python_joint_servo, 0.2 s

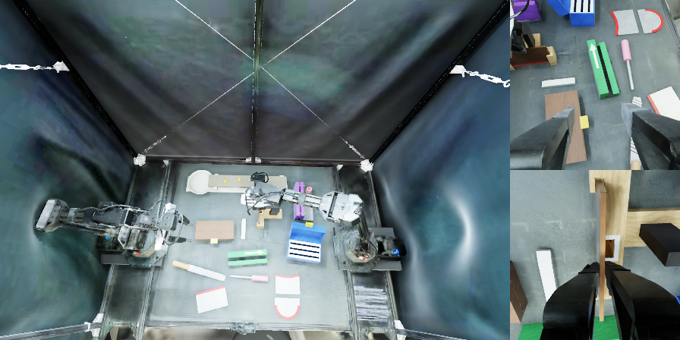R joints -21 26 -8 1 72 69, 155 -30 86, -1 -2 -100, 1 -100 2, 4. L joints -4 -52 40 1 50 -1, -11 215 313, -5 -78 -62, -100 6 0, 40. Camera -218 -1 1239, 44 -1 -90, 2 -100 2
right.servo_j([-0.372, 0.461, -0.142, 0.010, 1.257, 1.211])
right.gripper.move(0.004)
left.servo_j([-0.069, -0.906, 0.692, 0.018, 0.879, -0.019])
left.gripper.move(0.040)

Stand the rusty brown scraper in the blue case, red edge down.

right.servo_j([-0.374, 0.420, -0.207, 0.011, 1.344, 1.213])
right.gripper.move(0.000)
left.servo_j([-0.070, -0.875, 0.699, 0.015, 0.877, -0.009])
